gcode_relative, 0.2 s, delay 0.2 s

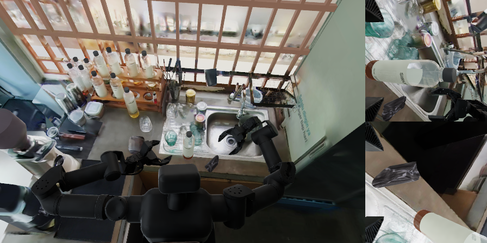R 404 -262 126, -33 58 -75, 82 57 8, 95. L 354 65 217, 58 -69 -43, -77 -64 -1, 108. Camera -169 -21 1292, 55 0 -84, 1 -100 0

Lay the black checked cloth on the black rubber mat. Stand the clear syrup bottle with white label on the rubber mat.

T1 G91 G1 X-3.4 Y2.4 Z-7.7 A-1.7 B0.4 C3.8 S89.6
T2 G91 G1 X3.2 Y-13.0 Z-5.2 A-0.3 B-0.4 C-0.9 S108.0
